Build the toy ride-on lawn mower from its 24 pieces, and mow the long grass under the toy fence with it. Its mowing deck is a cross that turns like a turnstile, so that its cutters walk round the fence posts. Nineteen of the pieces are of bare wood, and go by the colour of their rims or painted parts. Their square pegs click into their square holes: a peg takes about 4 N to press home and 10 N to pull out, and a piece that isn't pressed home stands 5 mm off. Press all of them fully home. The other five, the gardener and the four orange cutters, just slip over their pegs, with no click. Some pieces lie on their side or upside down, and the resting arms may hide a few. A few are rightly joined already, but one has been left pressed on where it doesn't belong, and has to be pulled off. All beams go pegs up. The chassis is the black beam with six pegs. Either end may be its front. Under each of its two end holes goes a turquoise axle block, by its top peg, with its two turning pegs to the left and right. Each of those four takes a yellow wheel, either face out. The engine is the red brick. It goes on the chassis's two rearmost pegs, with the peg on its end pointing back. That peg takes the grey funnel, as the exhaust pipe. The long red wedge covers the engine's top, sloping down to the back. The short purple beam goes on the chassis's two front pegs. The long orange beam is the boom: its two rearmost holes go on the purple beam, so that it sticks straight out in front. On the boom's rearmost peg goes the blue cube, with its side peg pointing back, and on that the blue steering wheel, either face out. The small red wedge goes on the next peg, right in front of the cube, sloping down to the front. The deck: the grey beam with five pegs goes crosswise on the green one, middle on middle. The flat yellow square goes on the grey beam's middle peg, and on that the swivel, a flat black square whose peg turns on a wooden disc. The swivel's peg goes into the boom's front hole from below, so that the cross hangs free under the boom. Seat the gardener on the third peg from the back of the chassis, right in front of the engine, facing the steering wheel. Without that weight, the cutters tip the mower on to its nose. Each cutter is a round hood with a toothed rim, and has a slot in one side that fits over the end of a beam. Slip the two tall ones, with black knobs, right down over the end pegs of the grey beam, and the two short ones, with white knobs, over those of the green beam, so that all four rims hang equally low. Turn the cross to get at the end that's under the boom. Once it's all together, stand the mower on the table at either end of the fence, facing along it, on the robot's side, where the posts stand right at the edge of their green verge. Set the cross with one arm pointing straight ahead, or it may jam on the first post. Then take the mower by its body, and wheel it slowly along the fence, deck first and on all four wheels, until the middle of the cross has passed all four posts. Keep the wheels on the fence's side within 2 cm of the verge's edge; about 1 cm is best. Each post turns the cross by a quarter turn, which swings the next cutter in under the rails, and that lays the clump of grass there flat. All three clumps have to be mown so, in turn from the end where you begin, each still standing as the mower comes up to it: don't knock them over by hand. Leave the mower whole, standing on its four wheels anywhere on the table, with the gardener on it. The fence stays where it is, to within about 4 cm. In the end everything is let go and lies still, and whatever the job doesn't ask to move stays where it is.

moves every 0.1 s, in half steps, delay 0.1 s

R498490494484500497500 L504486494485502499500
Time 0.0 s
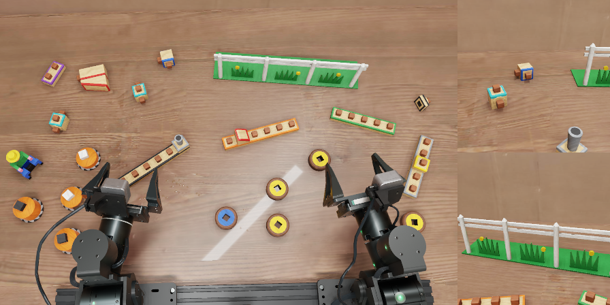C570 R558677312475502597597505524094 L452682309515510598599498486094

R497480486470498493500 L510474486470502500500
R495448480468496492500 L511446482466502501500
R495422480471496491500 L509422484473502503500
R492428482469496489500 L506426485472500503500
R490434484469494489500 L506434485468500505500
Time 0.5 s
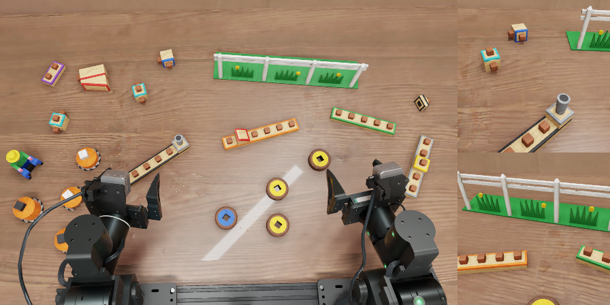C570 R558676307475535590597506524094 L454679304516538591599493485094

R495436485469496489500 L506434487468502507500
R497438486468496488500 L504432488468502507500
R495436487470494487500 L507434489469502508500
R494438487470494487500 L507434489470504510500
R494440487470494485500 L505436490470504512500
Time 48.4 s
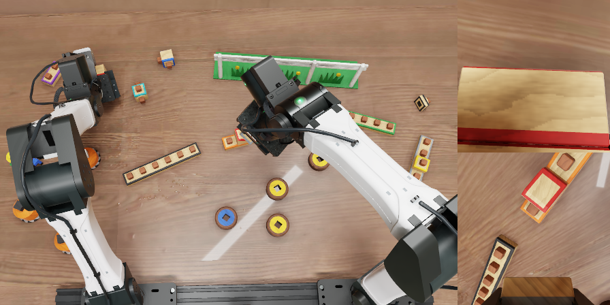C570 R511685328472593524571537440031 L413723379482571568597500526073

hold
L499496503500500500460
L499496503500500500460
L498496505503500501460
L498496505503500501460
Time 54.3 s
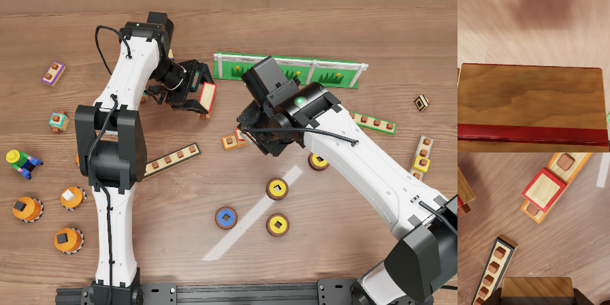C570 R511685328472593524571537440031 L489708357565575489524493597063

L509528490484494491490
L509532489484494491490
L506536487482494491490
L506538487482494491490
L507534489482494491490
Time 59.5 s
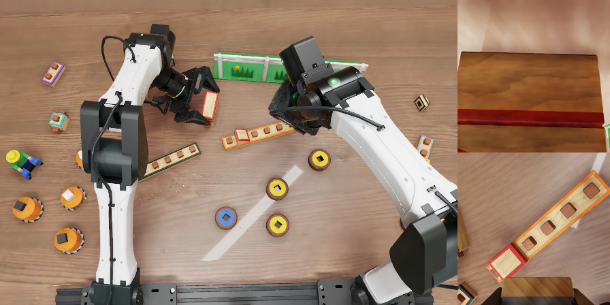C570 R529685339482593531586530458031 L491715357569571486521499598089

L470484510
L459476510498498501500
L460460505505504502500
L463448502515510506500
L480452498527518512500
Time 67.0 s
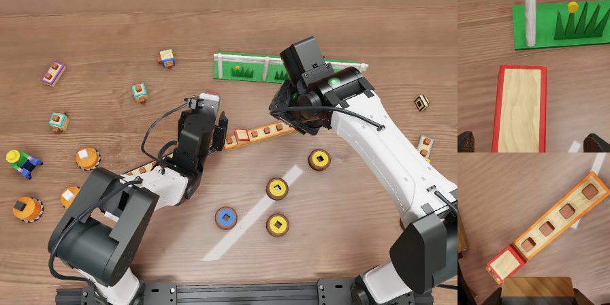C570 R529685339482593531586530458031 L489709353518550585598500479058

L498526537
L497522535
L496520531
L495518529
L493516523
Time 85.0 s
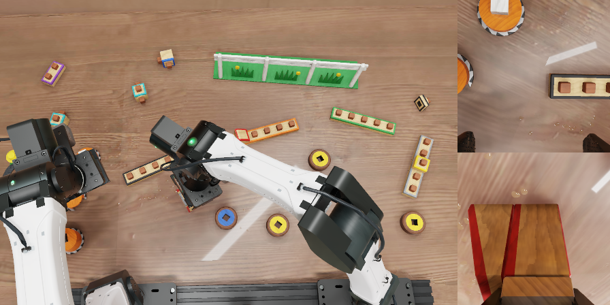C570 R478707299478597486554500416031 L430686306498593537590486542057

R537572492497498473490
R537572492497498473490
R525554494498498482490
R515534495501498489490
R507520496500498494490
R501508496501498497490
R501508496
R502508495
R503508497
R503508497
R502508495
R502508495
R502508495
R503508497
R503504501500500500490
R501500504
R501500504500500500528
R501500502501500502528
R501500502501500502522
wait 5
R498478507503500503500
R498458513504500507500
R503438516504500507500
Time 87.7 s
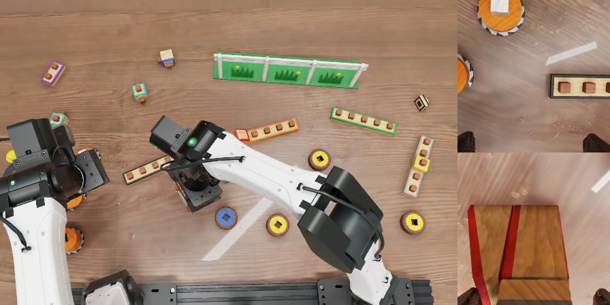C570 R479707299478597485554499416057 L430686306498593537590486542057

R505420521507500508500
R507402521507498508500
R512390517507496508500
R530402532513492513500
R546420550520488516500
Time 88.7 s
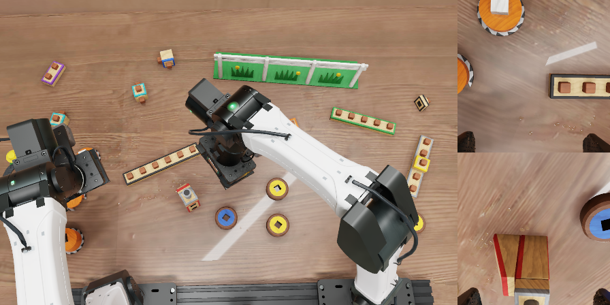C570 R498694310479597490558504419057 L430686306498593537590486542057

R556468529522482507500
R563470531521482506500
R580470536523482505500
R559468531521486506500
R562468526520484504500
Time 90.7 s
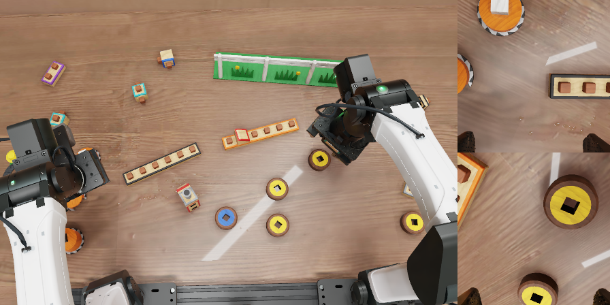C570 R554693325485598512575520437057 L430686306498593537590486542057

R564476502516484490500
R571478499516484490500
R588478498517486488500
R564476502518486490500
R563478498515486489500
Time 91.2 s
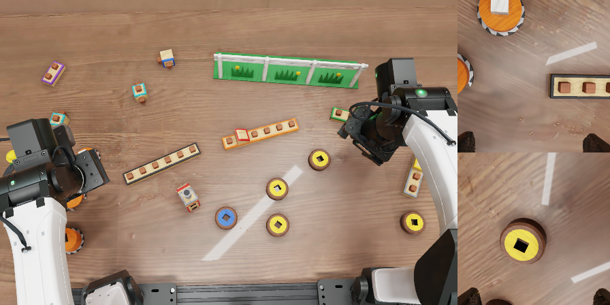C570 R568692325489598516579518441057 L430686306498593537590486542057

R571478493514484487500
R587478489515486482500
R564476495514486487500
R563478491512484485500
R572480488511484483500
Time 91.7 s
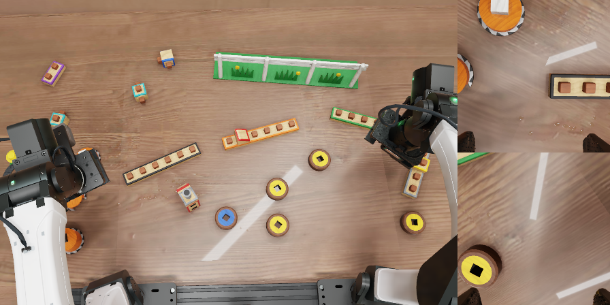C570 R582692324494598519583515446057 L430686306498593537590486542057

R585478484511484482500
R563476487511486483500
R563478485509484484500
R569480481509482482500
R579482477508482480500
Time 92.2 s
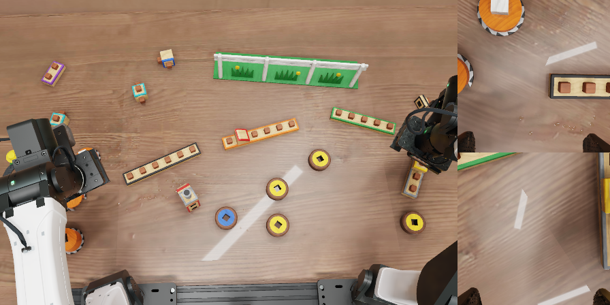C570 R597692321501598520586509450057 L430686306498593537590486542057

R559480482507482483500
R547486484505484484500
R542490486506486485500
R540494486506488487500
R533492487504488488500
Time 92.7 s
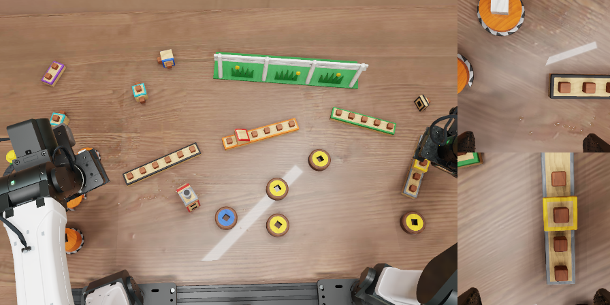C570 R608694317507598521590503456057 L430686306498593537590486542057

R525490492505490490500
R514492497506492492500
R509496501506494494500
R505498502505496496500
R503500503505498496500
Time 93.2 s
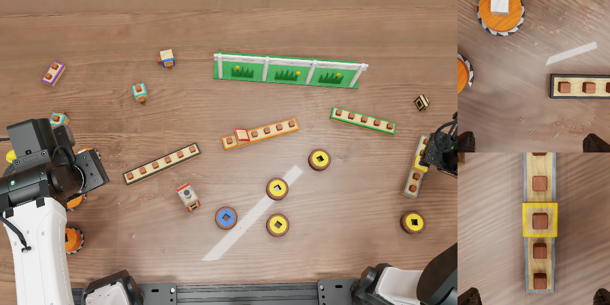C570 R610696317509597521591500460057 L430686306498593537590486542057

R504502505505498496500
R503502503
hold
R501494502
R501494502
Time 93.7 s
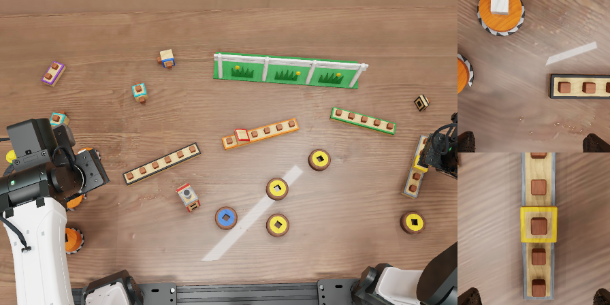C570 R610697317510597522591500460057 L430686306498593537590486542057

R501494502
R501494502
R500492500
R500492500
R500492500
R500492500
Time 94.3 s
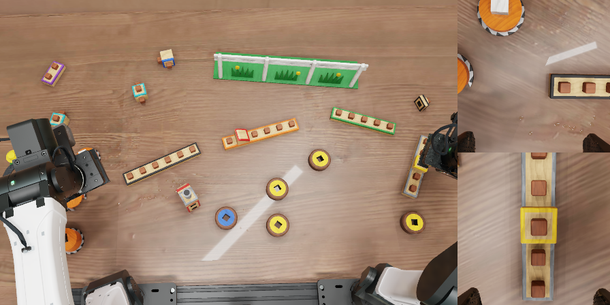C570 R610697317510597522592500460057 L430686306498593537590486542057

R500494500
R500496500
hold
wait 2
R506524504
R510548509499502503500
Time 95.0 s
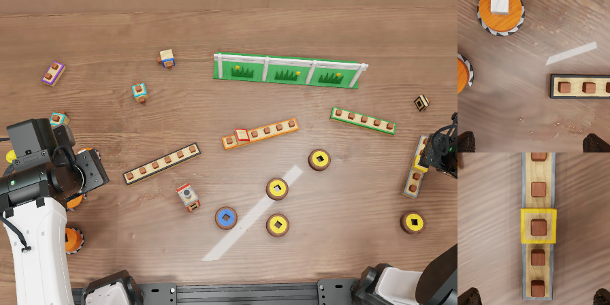C570 R611697318511596525592499460057 L430686306498593537590486542057

R508574506493502504500
R506592504488502508500
R502584499488502508500
R500572500490502508500
R499560504493500504500
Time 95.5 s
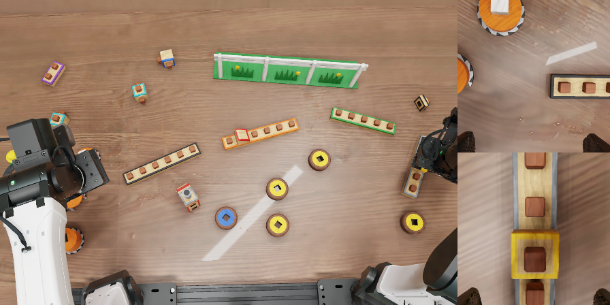C570 R613710320510597523592500460057 L430686306498593537590486542057

R499550503493500504500
R496546499493500504500
R496540501495500504500
R496540501495500504500
R496538499493500504500
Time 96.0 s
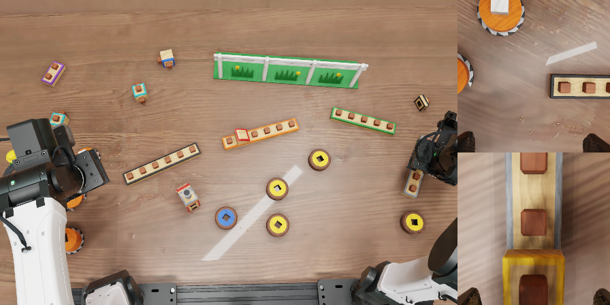C570 R613716321510597523592500460057 L430686306498593537590486542057

R496534499493500504500
R495526498495500504500
R495522498495500504500
R498516501497500503500
R502512506498502501500
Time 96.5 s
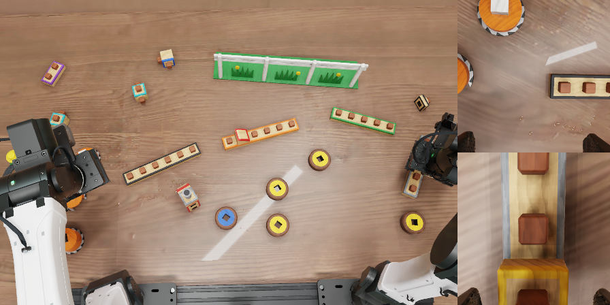C570 R614718322510597523592500460057 L430686306498593537590486542057

R505510509500502500500
R504510507
R503512503499502503494
R501512502499502503494
R501512502
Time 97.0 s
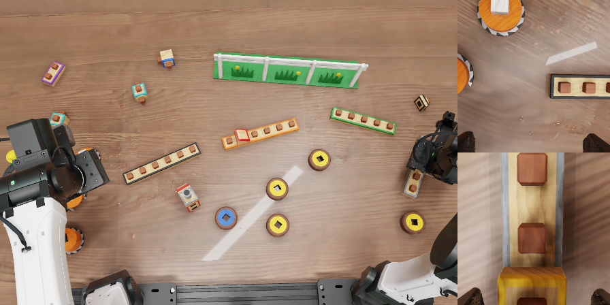C570 R614718323511596525592500460052 L430686306498593537590486542057

R500512500
R499512498
R499512498
R500506500498502501494
R501502502498502501494
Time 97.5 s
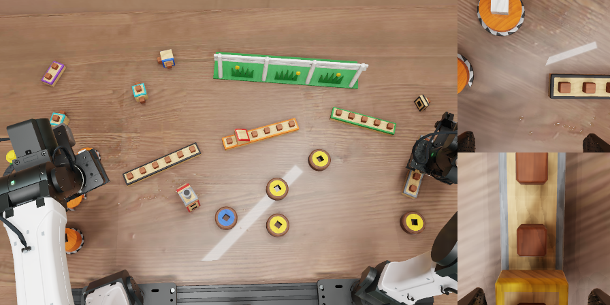C570 R614719322510597523592500460049 L430686306498593537590486542057

hold
hold
R503496503
R501496504
R501496504502500499495
R501496504502500499495
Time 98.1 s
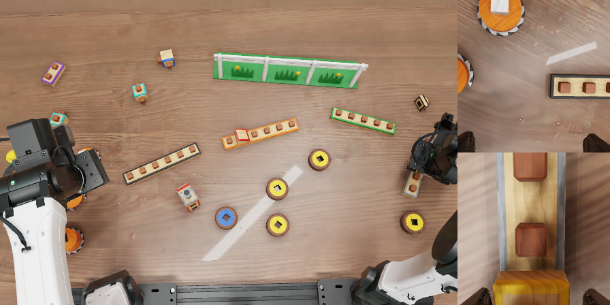C570 R614720322510597523591500459045 L430686306498593537590486542057

R501496504
R501496504
R501496504
R501496504
R501496504502500499460
R501496502502500499460
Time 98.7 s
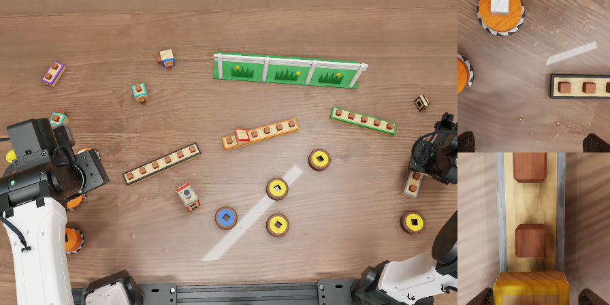C570 R614720322510597523591500459031 L430686306498593537590486542057

R501498502500500500471
R501498502500500500471
R501498502500500500471
hold
hold
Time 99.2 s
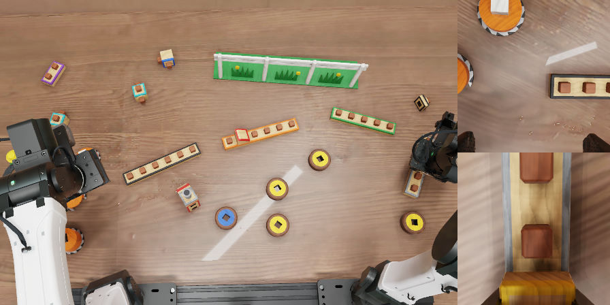C570 R614720323510597524591500459031 L430686306498593537590486542057

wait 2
R504480505504500499490
R508462512507500496490
R506446513507500496490
R502434512507500496490
R490426514505502496490
R480424517504504499490
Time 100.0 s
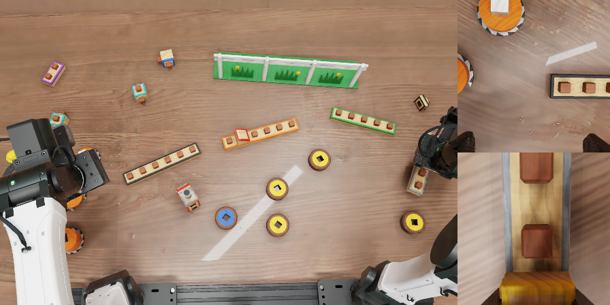C570 R614712323510597522591500458031 L430686306498593537590486542057

R462440538506498498490
R452454558509494495490
R447466562507492496490
R445478561505492496490
R444490559501494497490
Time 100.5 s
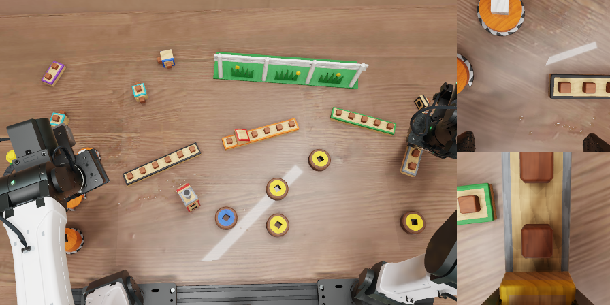C570 R605702334509596527593501463031 L430686306498593537590486542057

R441500556499494498490
R440500554502494499490
R438500555502494499490
R441500552501494497490
R461502534
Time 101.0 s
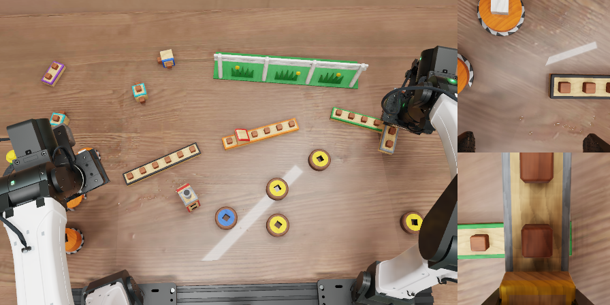C570 R591701347507595530595502470031 L430686306498593537590486542057

R467506526499498498490
R472508522
R468510524499498498490
R471510520
R484514514
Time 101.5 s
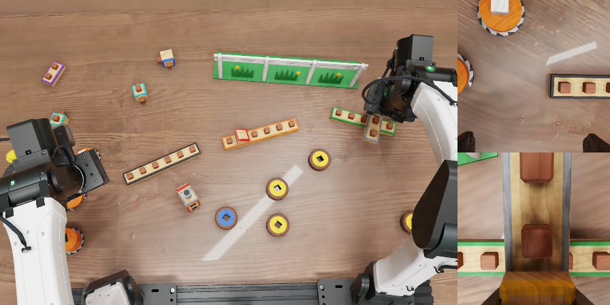C570 R585702352506595530596502472031 L430686306498593537590486542057

R492518509
R498522505
R497526503
R496530499
R496536493
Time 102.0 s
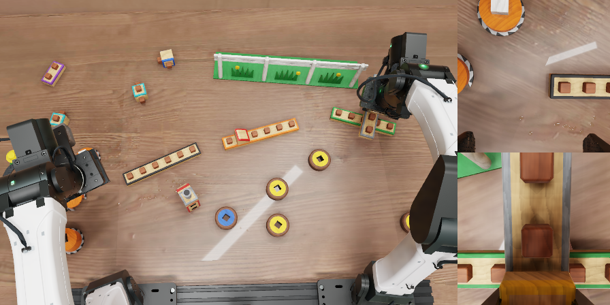C570 R584703354507594532596503471031 L430686306498593537590486542057

R494536489495496498490
R495534485493496498490
R495530485493498498490
R495528485493498498490
R495528485493498498490
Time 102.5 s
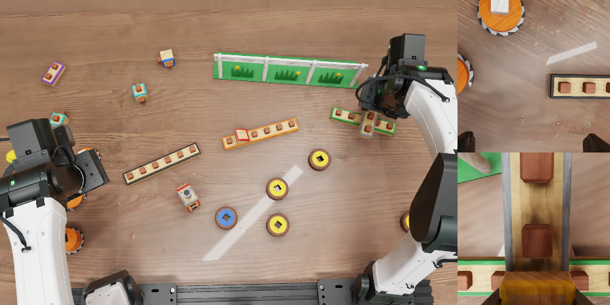C570 R584704355507594533596503471031 L430686306498593537590486542057

R495528485493496498490
R496522489495498498490
R498512494
R499504498
hold
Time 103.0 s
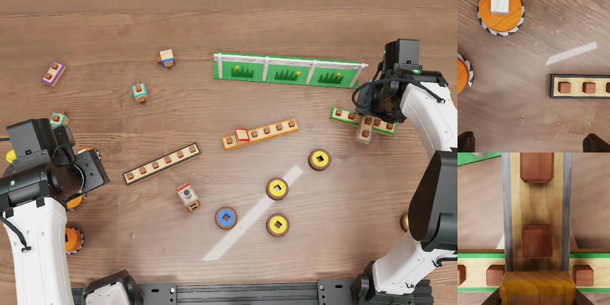C570 R583707353507595530596501472031 L430686306498593537590486542057

hold
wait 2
R499508498498498501490
R499514496
R499516496496500501490
R498516494
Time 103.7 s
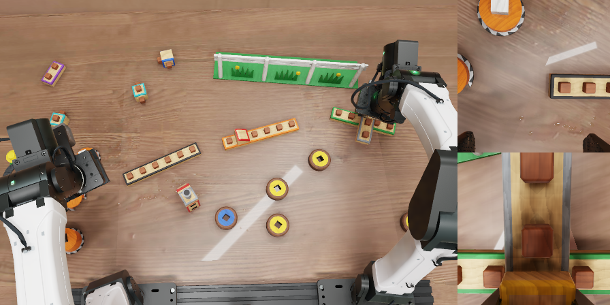C570 R584709352508595529596501473031 L430686306498593537590486542057

R499514496496500501490
R499514496
R499510498
R499504498
hold
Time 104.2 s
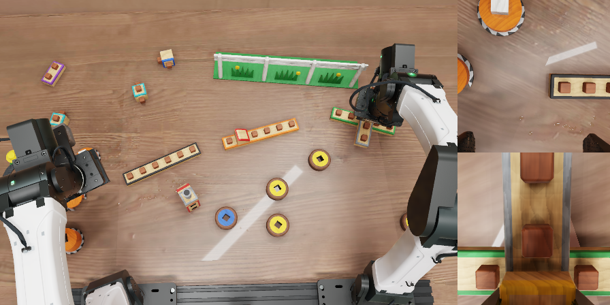C570 R583711352507596528596500473031 L430686306498593537590486542057

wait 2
R499504498498500501490
R499508498
R499512496496500501490
R499516496494500500490
R499516496
R499514496494500500490
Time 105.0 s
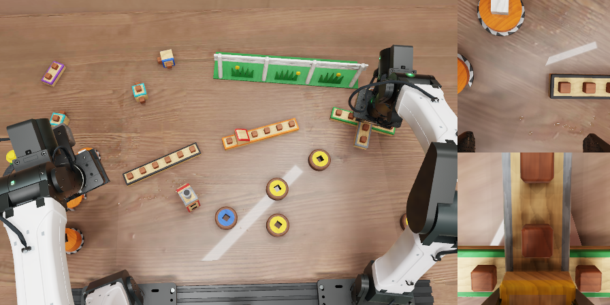C570 R583713351507596526596500473031 L430686306498593537590486542057

R499518496494500500490
R498522494492500501490
R497528492492500503490
R497536491492502503490
R495550480486502503490
R495554466480502505490
R493562454477500506490
R491576442470500506490
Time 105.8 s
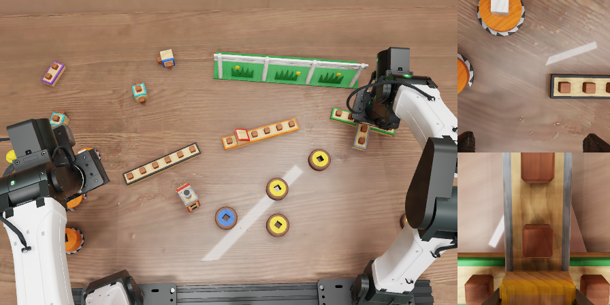C570 R583716352508597525596500473031 L430686306498593537590486542057

R491576442470500506490
R491576444470500506490
R490574446472500505490
R493554460479502505490
R495536474487502505490
R497522484492502503490
R498508494496502501490
R498510494
R498510494
R498510494
R498510494
R498510494
R498510494
R498510494
R498510494
R503504497498502501490
R506498500501502502490
R504498501501502502528
R504498501501502502528
R504498501501502502522
R504498501
R504498501
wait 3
R499478504504500501500
R495456510508500499500
R495438504508500499500
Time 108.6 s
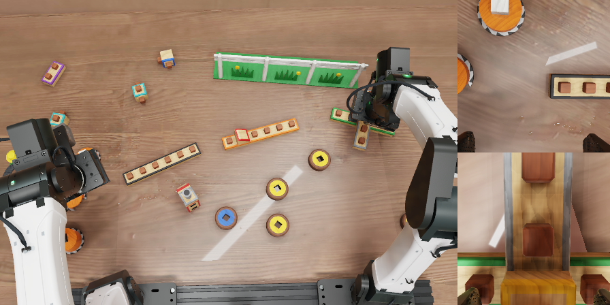C570 R583716351507597524596499473057 L430686306498593537590486542057

R493418504510500499500
R503402508510510503500
R511398507508520506500
R530418519509534508500
R551436531511546509500
